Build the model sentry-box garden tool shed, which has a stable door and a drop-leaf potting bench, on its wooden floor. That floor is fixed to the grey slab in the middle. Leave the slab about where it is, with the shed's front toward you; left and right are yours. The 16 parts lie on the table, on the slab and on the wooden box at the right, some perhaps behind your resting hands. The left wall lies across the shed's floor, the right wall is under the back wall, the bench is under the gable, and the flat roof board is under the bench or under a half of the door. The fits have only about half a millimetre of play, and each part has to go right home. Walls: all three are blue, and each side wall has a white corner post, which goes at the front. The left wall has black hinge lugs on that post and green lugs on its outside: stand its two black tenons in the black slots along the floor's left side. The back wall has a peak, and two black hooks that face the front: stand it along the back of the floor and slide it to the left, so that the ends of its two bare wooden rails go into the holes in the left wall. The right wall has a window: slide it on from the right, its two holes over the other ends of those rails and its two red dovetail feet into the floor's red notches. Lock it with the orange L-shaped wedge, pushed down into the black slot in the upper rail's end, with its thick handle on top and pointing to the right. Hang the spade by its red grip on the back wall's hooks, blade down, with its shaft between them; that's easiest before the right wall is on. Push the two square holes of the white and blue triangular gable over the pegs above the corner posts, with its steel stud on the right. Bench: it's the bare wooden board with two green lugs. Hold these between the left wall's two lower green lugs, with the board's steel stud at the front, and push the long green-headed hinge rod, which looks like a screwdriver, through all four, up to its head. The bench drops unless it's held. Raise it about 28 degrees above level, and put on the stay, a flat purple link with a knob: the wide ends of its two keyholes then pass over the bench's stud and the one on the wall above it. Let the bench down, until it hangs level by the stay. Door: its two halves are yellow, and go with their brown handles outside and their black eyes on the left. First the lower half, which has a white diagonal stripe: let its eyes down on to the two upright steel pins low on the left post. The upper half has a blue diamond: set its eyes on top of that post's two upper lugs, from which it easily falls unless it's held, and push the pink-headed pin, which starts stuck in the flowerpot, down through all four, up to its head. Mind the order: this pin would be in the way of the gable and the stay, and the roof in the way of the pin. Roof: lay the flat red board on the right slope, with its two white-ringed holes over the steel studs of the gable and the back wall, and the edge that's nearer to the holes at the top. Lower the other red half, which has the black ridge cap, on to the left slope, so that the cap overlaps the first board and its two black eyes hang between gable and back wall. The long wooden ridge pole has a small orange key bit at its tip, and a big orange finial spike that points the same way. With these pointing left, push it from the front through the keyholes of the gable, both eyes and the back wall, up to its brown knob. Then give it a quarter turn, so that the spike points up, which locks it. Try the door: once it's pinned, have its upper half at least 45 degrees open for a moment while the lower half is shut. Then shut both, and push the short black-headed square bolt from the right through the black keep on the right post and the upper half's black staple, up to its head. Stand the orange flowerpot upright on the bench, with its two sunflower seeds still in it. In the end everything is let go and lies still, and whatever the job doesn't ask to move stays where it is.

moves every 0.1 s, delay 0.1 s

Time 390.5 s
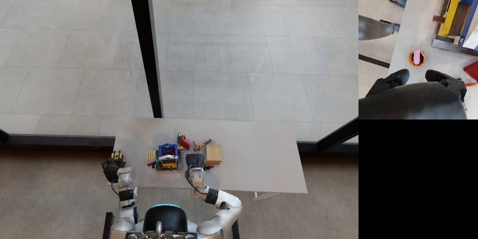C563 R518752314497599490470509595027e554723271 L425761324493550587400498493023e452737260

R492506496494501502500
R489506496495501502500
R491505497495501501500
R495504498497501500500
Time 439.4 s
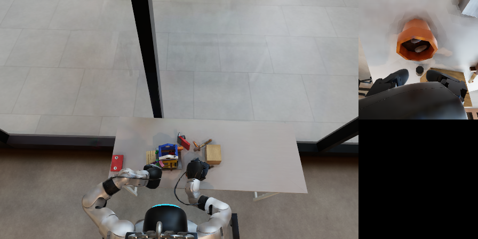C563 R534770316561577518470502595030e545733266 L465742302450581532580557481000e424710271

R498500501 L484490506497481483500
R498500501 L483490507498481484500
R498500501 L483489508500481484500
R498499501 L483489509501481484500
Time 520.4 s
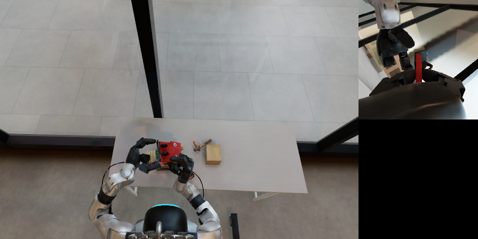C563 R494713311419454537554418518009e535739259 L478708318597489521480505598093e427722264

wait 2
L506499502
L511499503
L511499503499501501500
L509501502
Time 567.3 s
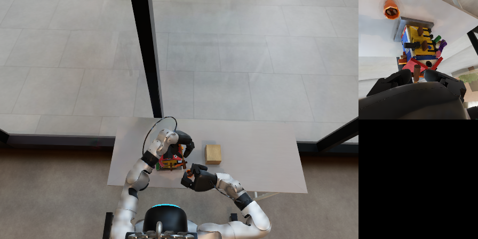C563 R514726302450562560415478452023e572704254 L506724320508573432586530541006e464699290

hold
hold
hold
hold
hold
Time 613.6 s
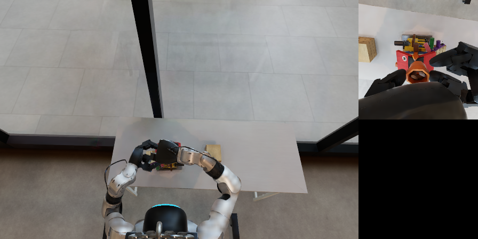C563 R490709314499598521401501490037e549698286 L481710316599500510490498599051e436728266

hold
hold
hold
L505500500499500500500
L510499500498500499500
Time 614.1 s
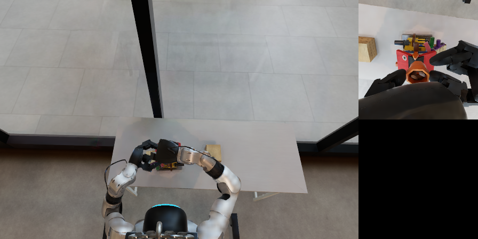C563 R490709315499598521401501490037e549698286 L482710316599500510490498599051e436728267

L511500500
L509502500
L508502500498500501500
L508501501497500500500
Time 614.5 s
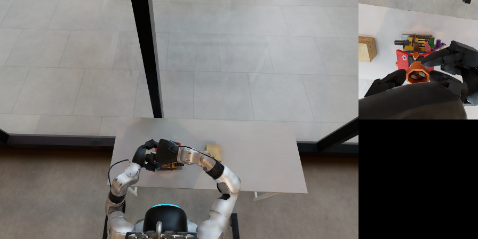C563 R490709315499598521401501490037e549698286 L485709316599499511489500599051e439729268

L506501500
L506502500e498497503
L506501500e497496503
L506500499
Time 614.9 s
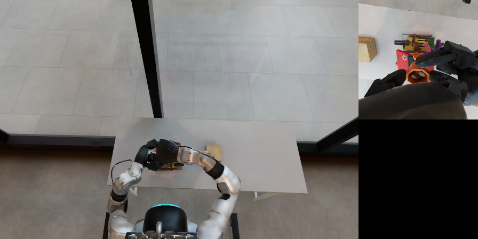C563 R490709315499598521401501490037e549698286 L487710317599500511489502599051e441728270

L504499499
hold
hold
L501501500499501500460
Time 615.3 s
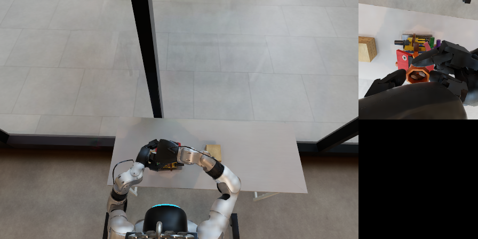C563 R490709315499598521401501490037e549698286 L488709316599500511489502599051e441728270

L501501500499501500460
L501501500499501500460
L500500500500500500465
L500500500500500500466
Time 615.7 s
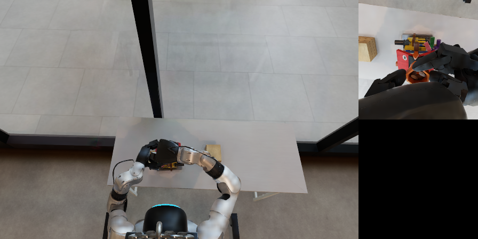C563 R490709315499598522401501490037e549698286 L488710317599499510490503599038e441728270

L500500499500500500466
hold
hold
hold
hold
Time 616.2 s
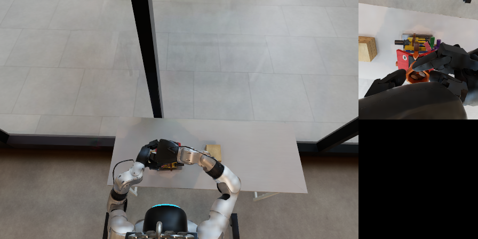C563 R490709315499598522401501490037e549698286 L488710317599500510490503599038e441728270

R500500500499500500519
R500500500499500500519
R500500500499500500516
R500501499499500500510
R500501499500500500508
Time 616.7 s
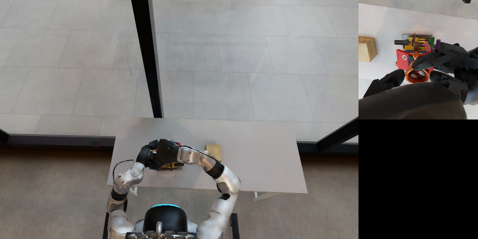C563 R490709315499598521401501490043e549698286 L488710316599500510490503599038e441728270

R501501499500500500506
R501501500500500500506
R501501500500500500505
R501500500500500500505
R501500500500500500505
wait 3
R499496499
R499493498
R499488497
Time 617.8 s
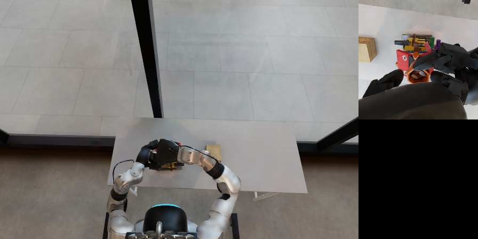C563 R490709315499598521400501490046e549698286 L488710316599500510490503599038e441728270

R498483497
R498481497
R498481497
R498487498
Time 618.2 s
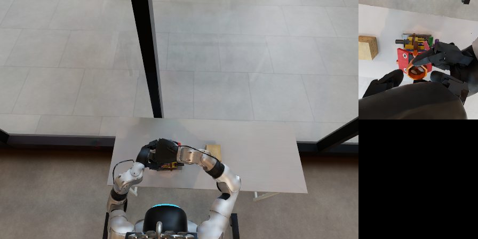C563 R490704313499598521401501489046e548696286 L488710316599500510490503599038e441728270

R499493499
R499498501
hold
hold
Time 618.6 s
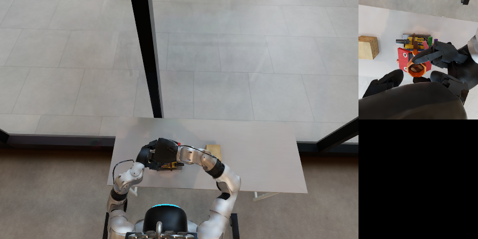C563 R490702313499598521401501490046e548694286 L488710316599500510490503599038e441728270

hold
hold
hold
hold
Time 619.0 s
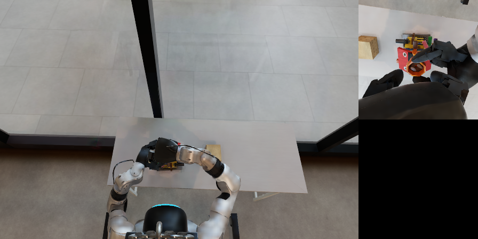C563 R489701313499598521401501490046e548694286 L488710316599500510490503599038e440728270

R505500500500502502500 L485499499
R510499499500503504500 L470498498
R513499499499504506500 L463496497
R512497497499504509500 L463495497502500500490
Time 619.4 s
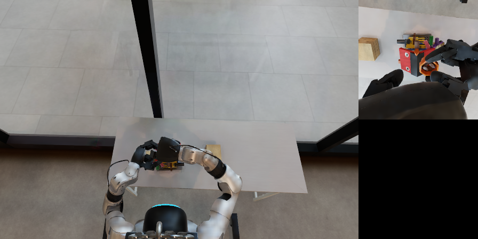C563 R492701313497598521400499493046e550695285 L482710316599501511489503599038e436727268

R511497498499506512500 L462497497
R510497498500506513500 L462499499
R508497498500506513500 L460501502
R508496498500507513500 L458502503
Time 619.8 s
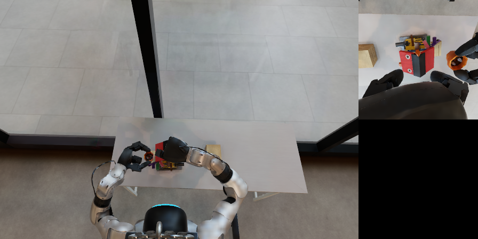C563 R496701313486597519401486501046e555698282 L469710315600500509490504599038e426724260

R508497498500507512500 L459504504
R508496498500507513500 L461509506503498500490
R508497499500507513500 L463515508503498500490
R508497499500507512500 L465518509503498501490
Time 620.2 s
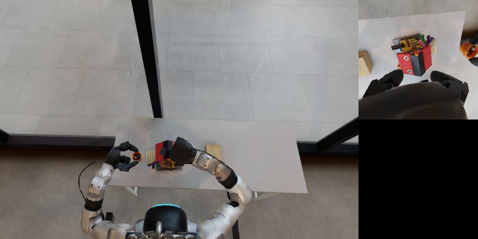C563 R499701313474594520405472510046e559702277 L457714316600499510490503599038e422722254

R508497498500507513500 L479525512503499501490
R509497498500507513500 L491533514
R509497498500507512500 L498535514
R510496498500507512500 L506534514501499501490
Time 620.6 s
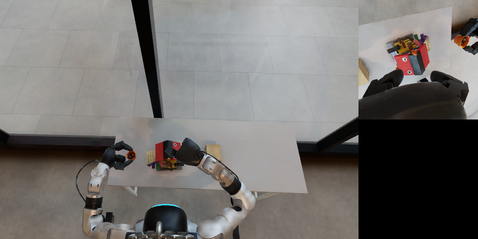C563 R502701312462590522411458519046e563706272 L451723320599497511489501599038e423724253

R512496498500507513500 L513532514
R512496498500507512500 L517530513
R522494497501505508500 L518528512
R528493497501503504500 L517524511501499502490
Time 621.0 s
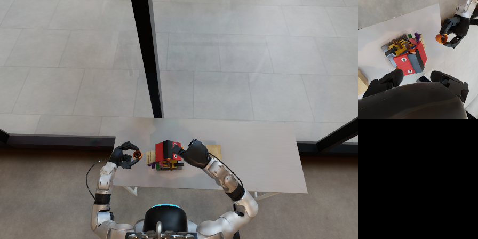C563 R506700312451584524420446527046e566709267 L456734324599496510490501599038e428728255

R531494496501501502500 L516520510
R520494497 L510513507
R510497498 L510511505
R502499499 L510509505
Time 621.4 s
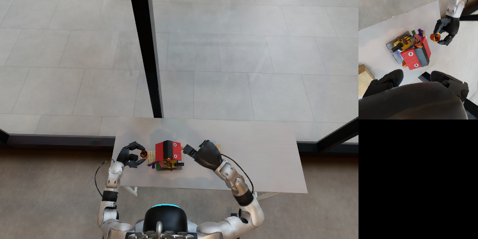C563 R515698311449582526423443529046e569708261 L461741326599497511489500599038e433731258

R501502499 L511508505
R501502499 L509506505501500500490
R501502499 L507505504
L505505503
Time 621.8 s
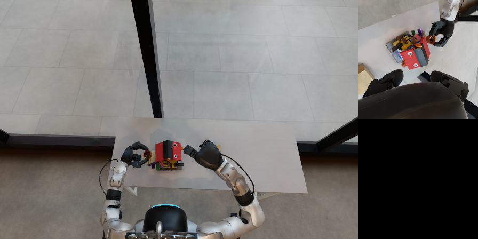C563 R515698311449582526423443528046e569708261 L465744327599497511489500599038e436732259

L504505503
L504506503
L505506503
L503503502
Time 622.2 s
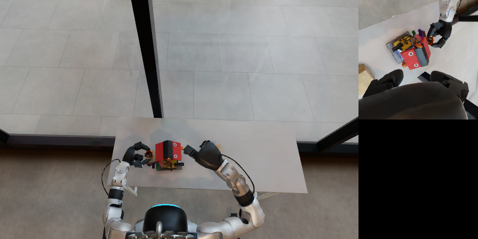C563 R515698311449582526423443528046e569708260 L466746328599496511489500599038e437732260

L502500501
hold
L501498501
hold
L501498501
L501498501
hold
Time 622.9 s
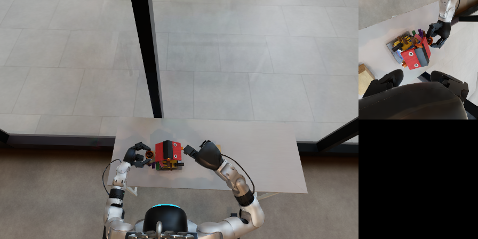C563 R515698311449582526423443528046e569708260 L467747328599497511489500599038e438732260

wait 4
L500501500
L500502500500500501490
L500502500
L500503500
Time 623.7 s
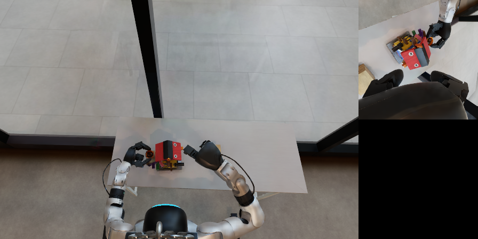C563 R515698311449582526423443528046e569708260 L467747328599497511489499599038e438732260

L499505500
L499507500
L500508500
L500508500
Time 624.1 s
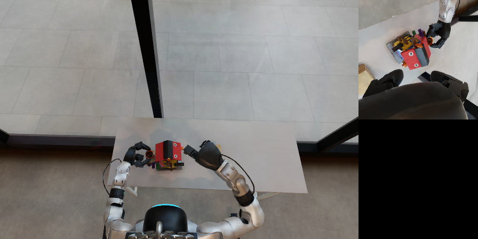C563 R515698311449582526423443528047e569708260 L467748329599498512488499599038e438732261

L501507500
L501507499
L501507499
L501506499
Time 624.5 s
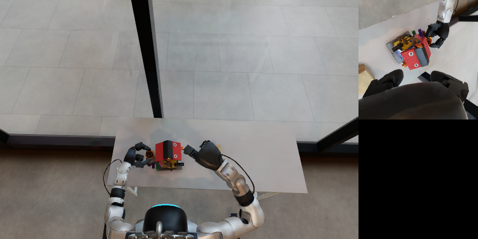C563 R515698311449582526423443528047e569708260 L467749329599498512488499599038e439733261

L500505499
L501503499
L501503499
L501503499
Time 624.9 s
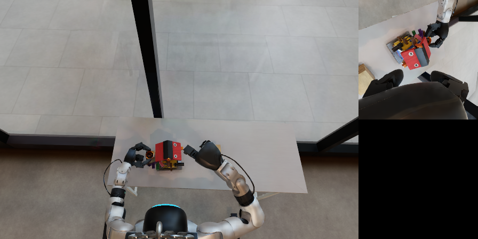C563 R515698311449582526423443528047e569708260 L467750329599498512488498599038e439733261

L501503499
L500503499
L500503499
L500500500500500500490
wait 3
L500500500500500500520
L500500500500500500520
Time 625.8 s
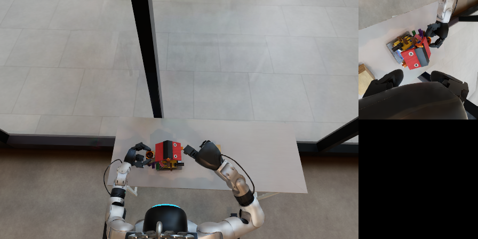C563 R515698311449582526423443528047e569708260 L467750329599498511488498599038e439733261

L500500500500500500517
L500499500500500500511
L500499500500500500508
L500499500501500500507
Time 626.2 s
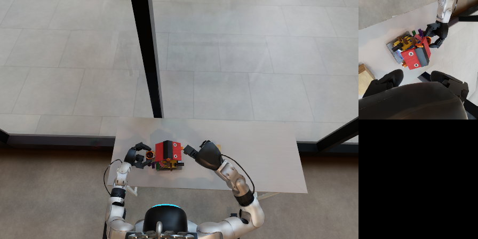C563 R515698311449582526423443528047e569708260 L467751329599498511489499599046e439733261

L500499500501500500506
L500499500501500500505
L500500500500500500505
L500500500500500500505
